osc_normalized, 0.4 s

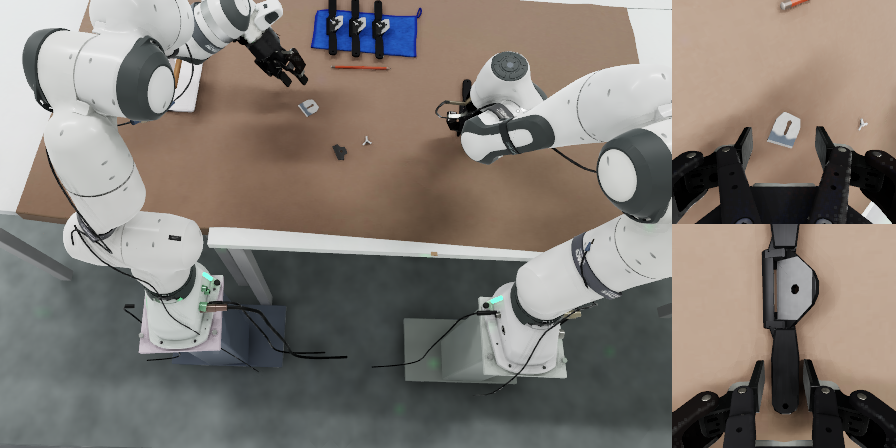R 426 -275 15, 20 -1 -98, -5 -100 0, 36. L 517 176 61, -17 -55 -82, -32 -75 57, 60. Camera -299 25 1114, 37 2 -93, 7 -100 1

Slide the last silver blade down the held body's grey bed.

[0.002, 0.001, 0.001, 0.000, 0.000, 0.000, 1.00, -0.072, -0.087, -0.008, 0.290, -0.175, -0.274, -0.37]
